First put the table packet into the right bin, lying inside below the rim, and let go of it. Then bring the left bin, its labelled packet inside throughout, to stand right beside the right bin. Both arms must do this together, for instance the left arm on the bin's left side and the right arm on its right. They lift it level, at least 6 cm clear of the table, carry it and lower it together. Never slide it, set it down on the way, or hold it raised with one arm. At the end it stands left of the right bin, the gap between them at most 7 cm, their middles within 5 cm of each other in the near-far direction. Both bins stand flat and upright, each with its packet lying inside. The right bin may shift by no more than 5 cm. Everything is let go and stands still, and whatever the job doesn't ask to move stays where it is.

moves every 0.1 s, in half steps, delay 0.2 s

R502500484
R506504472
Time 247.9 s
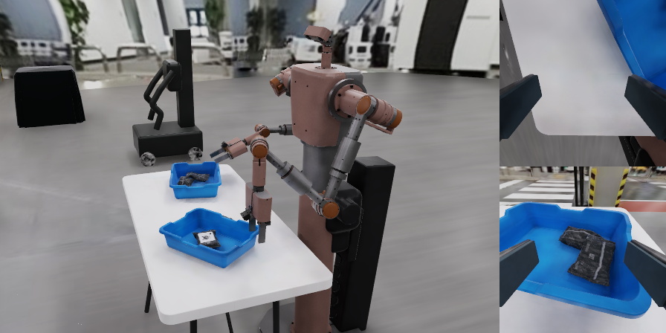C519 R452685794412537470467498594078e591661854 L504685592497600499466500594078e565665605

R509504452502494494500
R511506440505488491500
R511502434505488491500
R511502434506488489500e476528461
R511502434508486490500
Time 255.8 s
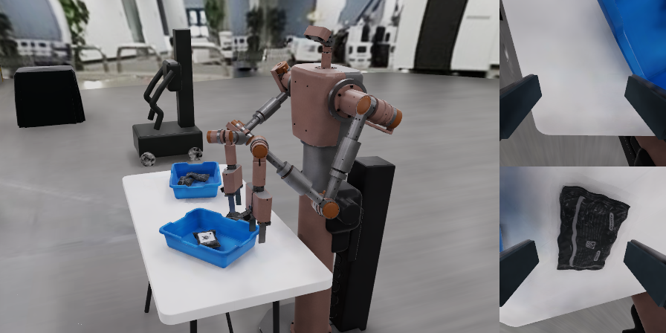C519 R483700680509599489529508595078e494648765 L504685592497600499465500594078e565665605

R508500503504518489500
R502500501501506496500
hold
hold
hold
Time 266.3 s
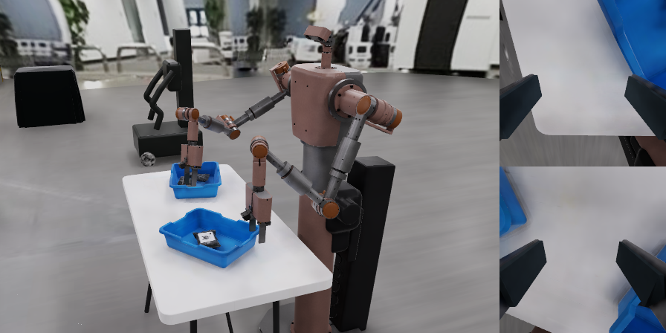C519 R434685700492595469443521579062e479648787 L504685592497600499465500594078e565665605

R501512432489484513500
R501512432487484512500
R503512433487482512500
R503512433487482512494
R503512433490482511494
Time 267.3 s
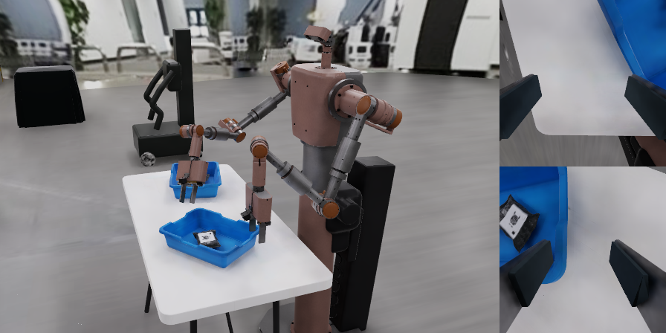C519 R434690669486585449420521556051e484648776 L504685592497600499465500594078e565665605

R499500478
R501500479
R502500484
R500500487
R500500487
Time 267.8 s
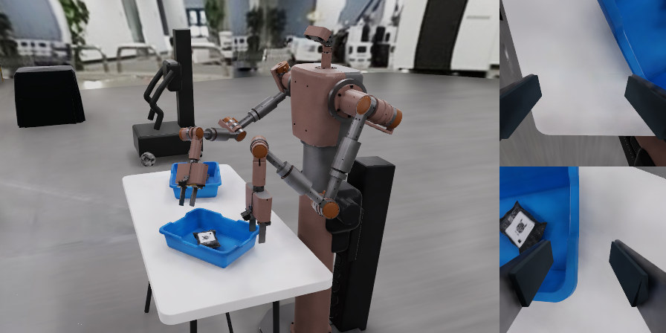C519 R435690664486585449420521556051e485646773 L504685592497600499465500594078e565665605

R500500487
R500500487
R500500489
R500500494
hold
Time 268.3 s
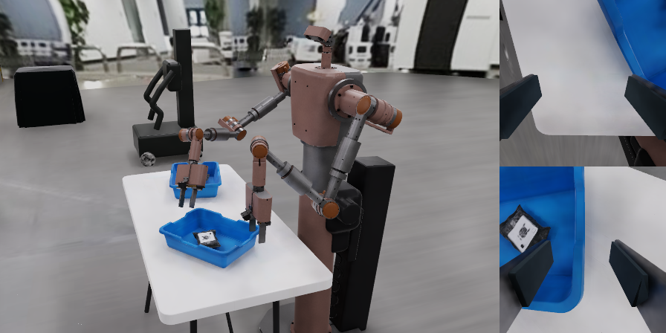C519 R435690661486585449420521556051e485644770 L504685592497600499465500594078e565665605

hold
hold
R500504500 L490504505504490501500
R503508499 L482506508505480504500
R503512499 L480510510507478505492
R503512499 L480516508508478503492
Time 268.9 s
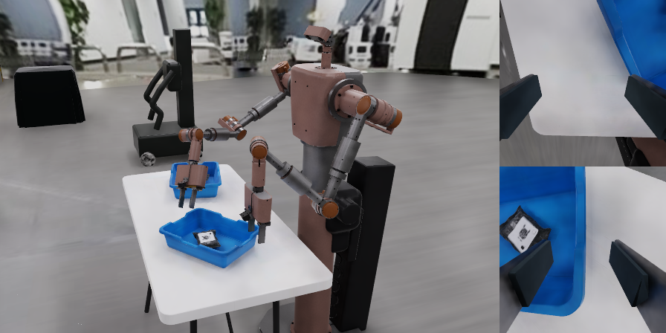C519 R435690661486585449420521556051e485644770 L502685592496600500459498591078e564665607

R503512499 L483520507508478503493
R503512499 L485520507507478505495
R503512499501500503500 L485520507507478505494
R503512499 L487520508509478503495
R503512499 L487522506509478503494e509508505
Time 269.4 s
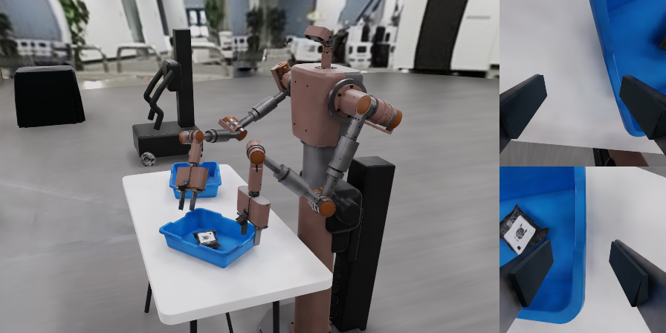C519 R435693661485585449420520556051e486644769 L497689594491599505441491580065e563666612

R503512499 L487522506507478505494e515508501
R503512499 L488522504505480504493
R502512501 L489522507508480503495
R502508501 L494514504506488502500
R503506499e494498506 L494512504504490501495e510504495
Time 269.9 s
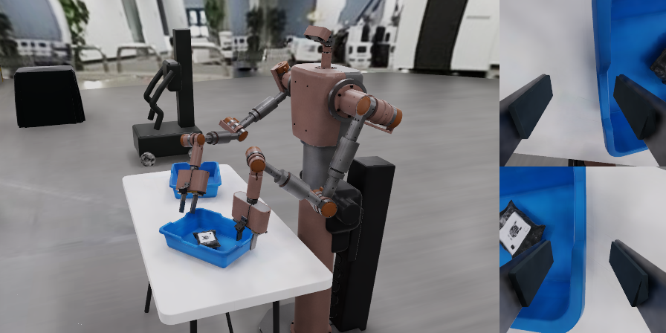C519 R435696660485585449420519556051e487645769 L494695596486598510426483565056e565668615

R501508498e491498507 L490514503504484501495e513506494
R500510500 L493514502503488503500
R499506502 L494514504
R502506501 L494512504
R500506500 L492512504e507500486
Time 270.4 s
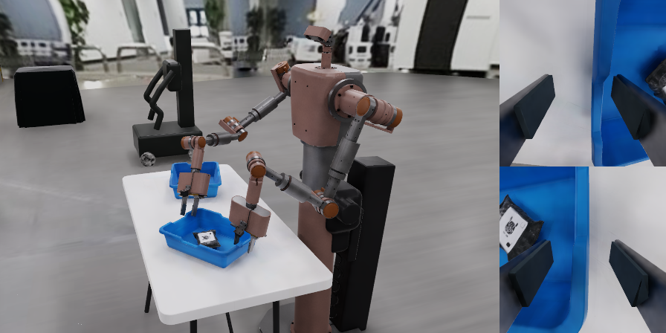C519 R436698660485585449419519556051e486645770 L492698597483598512421479558052e567669615

R500506500 L495510502e509500482
R503504499 L496508501
R501504498 L495508502
R500504500 L495508502
R502504501 L495508502
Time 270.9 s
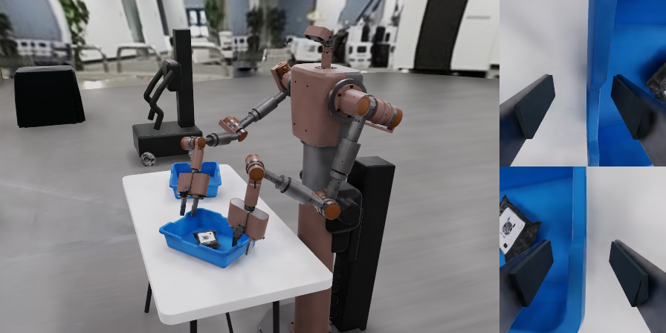C519 R436699660485585449419519556051e486645770 L490701597483598512421479558052e568670614

R503504499 L497506503e506498483
L497506501e507498481
L498504499
R500502500 L497504501
L497504501
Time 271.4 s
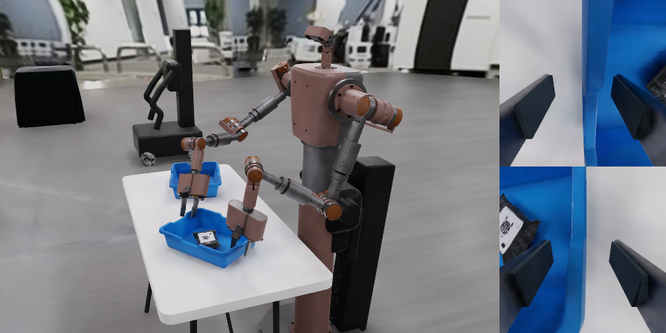C519 R436700660485585449419519556051e487645770 L489702598483598512421479558052e569670613

R500504500 L497504501
R500504500 L497504501
L497504501e502498488
R503502499 L497504503e503498486
L497504501
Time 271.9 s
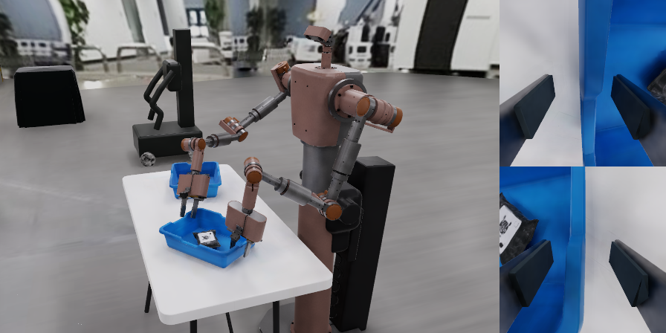C519 R436700660485585449419519556051e487646770 L488703598483598512421479557052e569670612

R500502500e492498506 L497504501
R500502500e492498506 L497504501
R499504502 L497504501
hold
hold
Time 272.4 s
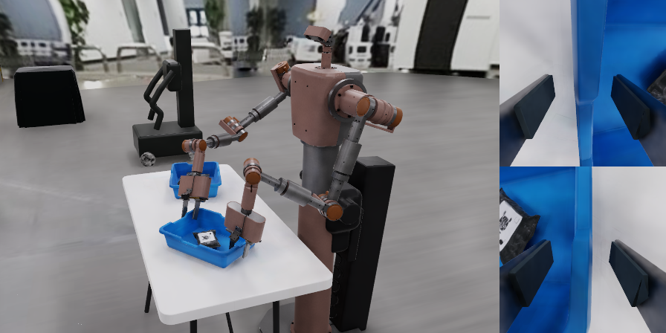C519 R437702660485585449419519556051e486646770 L488704599483598512421479558052e569669611

hold
hold
hold
R498502499500500500479 L500500500500500500479
R497502501500500500479 L500500500500500500479
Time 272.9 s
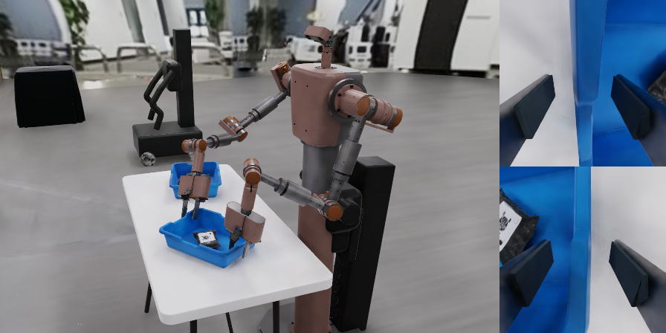C519 R437702660485585449419519556051e486646770 L488704599483598512421479558052e569669611

R499500502500500500464 L500502500500500500463
R500500500500500500468 L500502500500500500467
R497502501500500500485 L500500500501500498486
R500502500500500500485 L503500499501500498486
R500500500499498502485 L503502499500500500486
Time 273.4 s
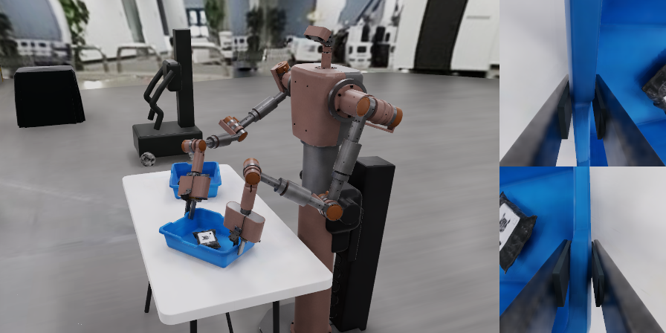C519 R437702660485585449420520557016e486646771 L487704599483598512420479557015e569669611

hold
hold
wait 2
R500488500 L501488498
R500476500 L501476498
R500470500 L498470499
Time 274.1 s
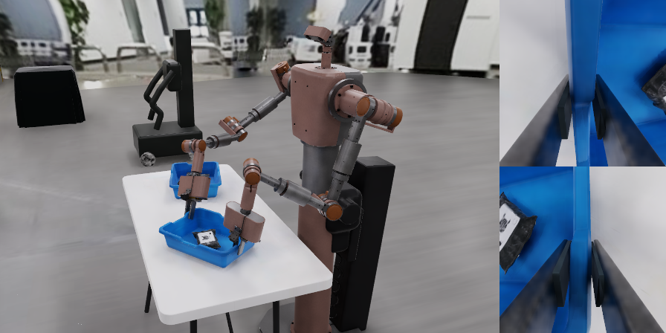C519 R437701660486585449421521557016e486645771 L487703599483598513420479556015e568669611

R498472499 L498472499
R496472499 L498472499
R498470499 L498470499
R498468499 L498470499
R498470499 L498472499
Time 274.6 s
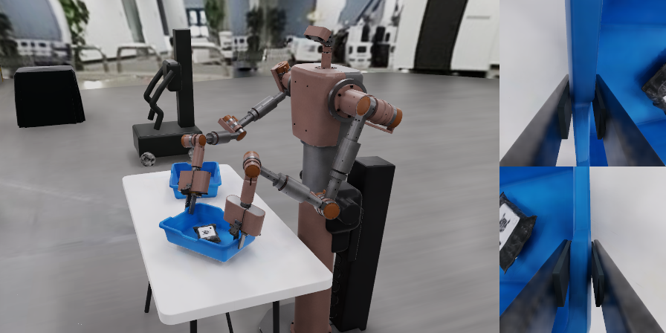C519 R437695660486585449421521557016e484644771 L487697599483598512420479557015e566667610

R497472501 L497470501
R499470502 L499470502e490490486
R499468502 L499470502e490490486
R497472501 L497472501
R500476511499502502490 L495478507500502500490
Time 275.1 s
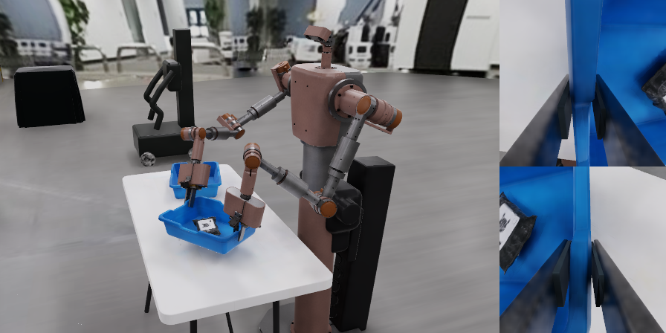C519 R437687660485585449420521557016e483643771 L487689600483598513420479557015e563665609

R503482520 L493482513500504500490
R505484523502502501490 L495482515500504500490
R504486518502502501490 L496486511
R505492521499506502490 L492492510499506502490
R508496524499508502490 L488496510499508502490
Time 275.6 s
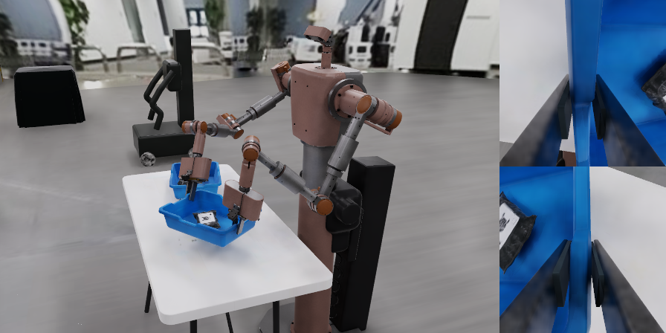C519 R438683664484585450422520559016e482644774 L486685602484598513422479559015e560663608

R510498527500508500490 L488498510500510500490
R510500525500508500490 L490498509500508500490e497492486
R510500525499508502490 L488498509500508500490e497492486
R512498526499508502490 L488500510500510500490
R512498526500508500490 L487500512500510500490
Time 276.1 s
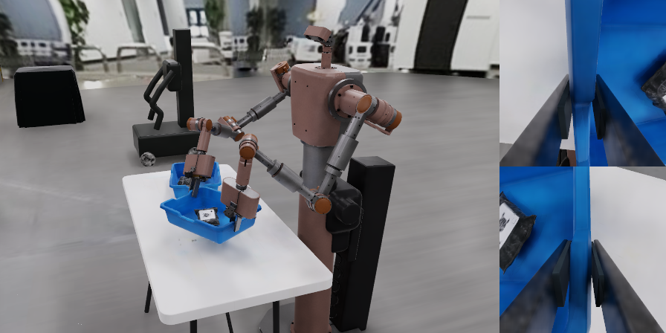C519 R441683671480585451427520566016e483649779 L484684605485598514427479565015e558662608

R511500523500506500490 L490498511500508500490
R511500523499508502490 L490498511499508502490
R512498526499508502490 L487500512499510502490
R512498526500508500490 L487500512500510500490
R511498523500508500490 L488500510500508500490
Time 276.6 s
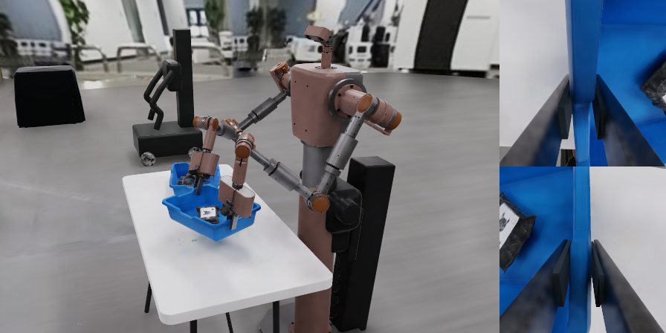C519 R444683678475585453434520572016e485654784 L480684609486598516434479572015e556660607

R513498524500508500490 L488498510500508500490
R515500524500508500490 L487498512498510499490
R513500524499508502490 L485498514497510501490
R511498523499508502490 L487500512499508502490e494490487
R513498524500508500490 L487500512500508500490e494490487
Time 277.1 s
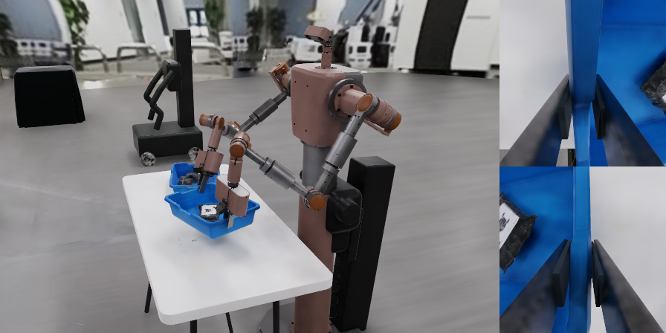C519 R447683684471585455440521577016e487657788 L477684612487598517440479577015e554658607

R515498522500508500490 L485500512500510500490
R515498524500510500490 L485500512500510500490
R513498522500508500490e495504519 L487498512500510500490
R513500522499508502490e493502521 L486498514500510500490
R515498524499510502490 L484500515497510501490
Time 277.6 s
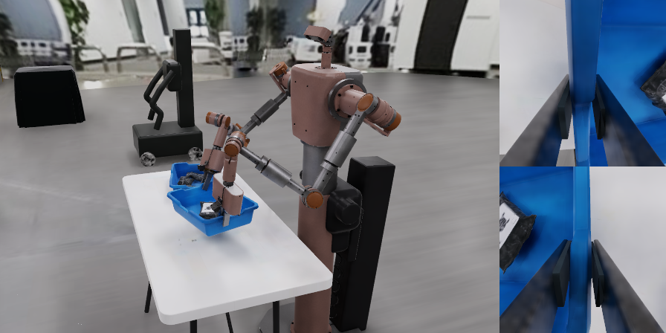C519 R450683690468585458447521582016e489660791 L474684616489598518447479582015e551656606

R515498524500508500490 L484500515499510502490
R513498522500508500490 L486500514500510500490
R515498522500508500490 L485498514500510500490
R517498523500510500490 L484498515498510499490e488484492
R515498522499510502490 L483498517498510499490e489484490
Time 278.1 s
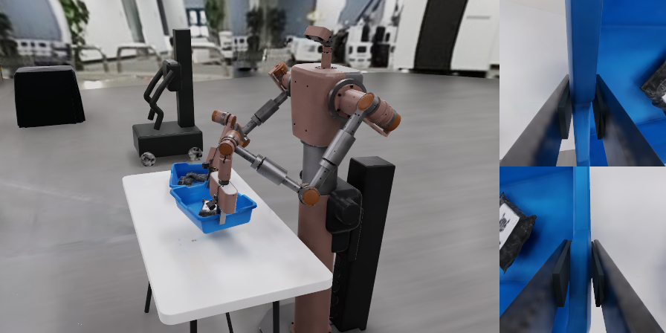C519 R454683696464585461455521587016e490662795 L471684620491598520455478586015e548653606

R516498521499508502490 L485500514499510502490
R516500521502508501490 L486500516499510502490
R517500523500508500490e500504511 L485500518500510500490
R517498523500510500490e502504513 L482498519500510500490
R515498522500510500490 L483498517500510500490
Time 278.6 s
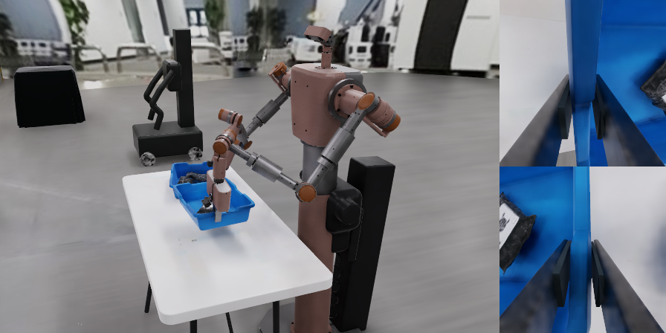C519 R458683703460585465465521591016e493665797 L467685625493598521464478591015e545650606

R518500521500508500490 L483498517497510501490
R518500521499510502490 L482500519497510501490e486480493
R517500523499510502490 L480500520500512500490e484478490
R516498521500508500490 L483498517500510500490
R517498519502508501490 L482498519499510502490
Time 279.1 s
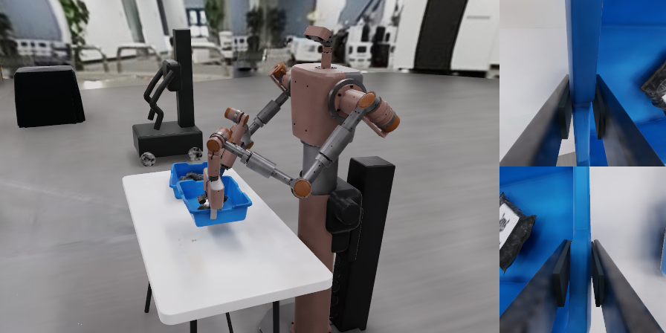C519 R462683709456585469474521594016e495667799 L463685631495598521474478594015e540646607

R519498519502510501490 L482500521499512502490
R518500521500510500490 L482500521498512499490
R517500519500510500490 L482500519498510499490e482476498
R517500519500508500490 L484498520499510502490e485476495
R517498519500508500490 L484498520499510502490
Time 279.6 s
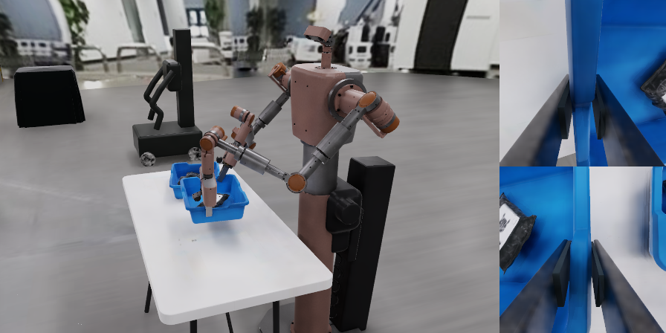C519 R465683715454585474484520597016e498669800 L458685637497598522483478596015e536641609

R516498521500510500490 L484500522500510500490
R515500518500508500490 L484500520498508499490
R508506520e500504519 L491506520
R503512522e498506529 L496512522e498494495
R502516524 L496514522e501496492
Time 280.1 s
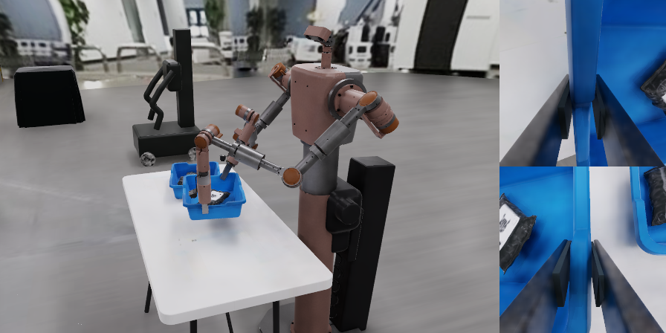C519 R468683719452585477490521597016e499670801 L456685642499598522490478597015e533638610

R501514520 L499514515
R503518510 L499518508
R502524505 L497524503
R501528503 L497528501
R502526501 L498528499e505500485
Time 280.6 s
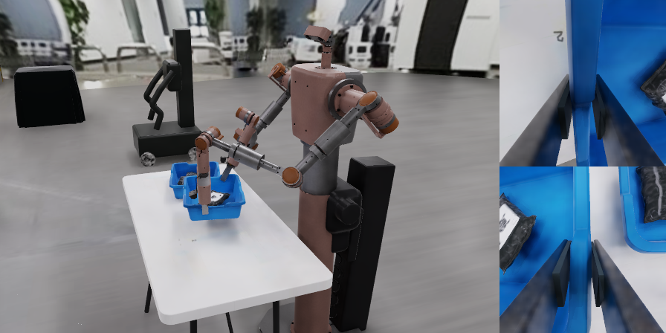C519 R468687723452585477490521597015e500671807 L455689646498598522489478597015e533638610

R504514501 L498516499e503494480
R502514501 L499514496
R500518500 L497516497
R503518499 L499518497
R503516499 L499518497
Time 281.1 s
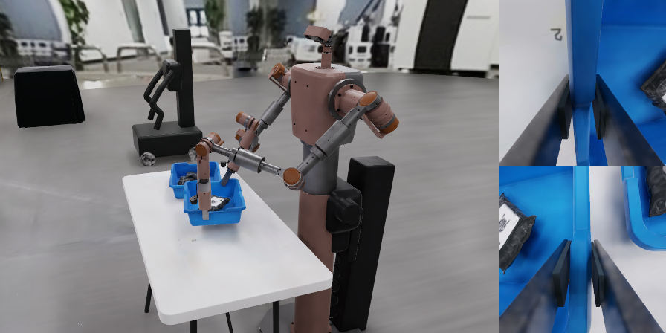C519 R467692724452585477490521597015e502673810 L455694646498598522489478597015e534638609

R503516499 L498516499
R502514501 L498514499e502496488
R502510501 L499512497e501494485
R501508498 L499512496
R503508499 L499510497
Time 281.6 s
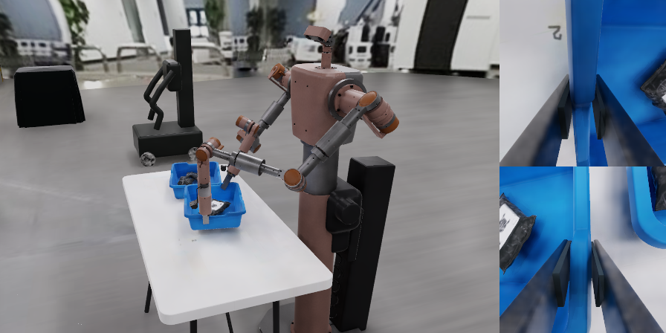C519 R468697724452585477490520597015e504674812 L456699647499598522489478597015e535639608

R503508499e514506503 L498510499
R503508499e514506503 L496508499
R503508499 L499508497
R503506499 L499506497e500494487
R500506500 L496506499e500492487
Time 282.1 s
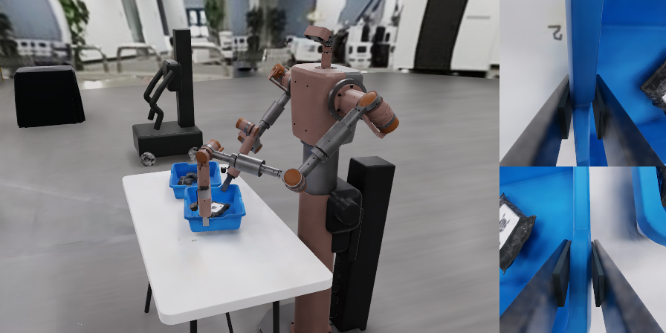C519 R468699724452585477490520597015e506675813 L456701646499598522489478597015e535639607

R501506498 L499506497
R503504499 L499504497
R503504499 L499504497
R501504498 L496504499
R503504499 L496506499
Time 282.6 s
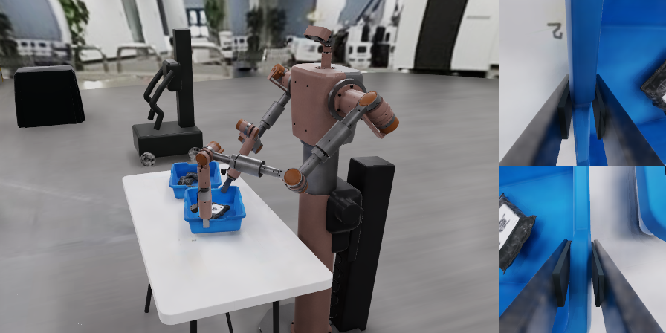C519 R468700724452585477490520597015e506675813 L456702646499598521489478597015e535638606

R503504499 L498506499
R501504498 L499504497
R501504498 L498504499e500494489
R502504501 L498506499e500492489
R503502499 L499506497
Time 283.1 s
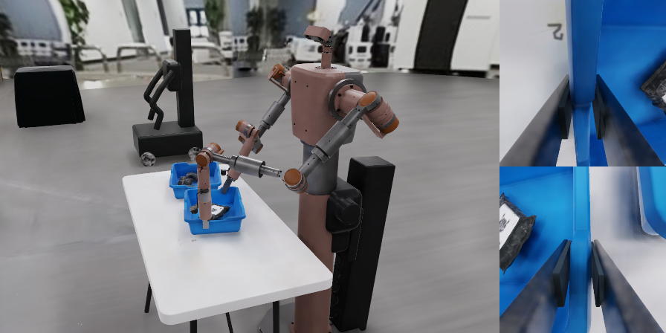C519 R468702724452585478490520597015e507675814 L456704646498598522489478597015e535638606

R503504499 L499504497
hold
hold
hold
hold
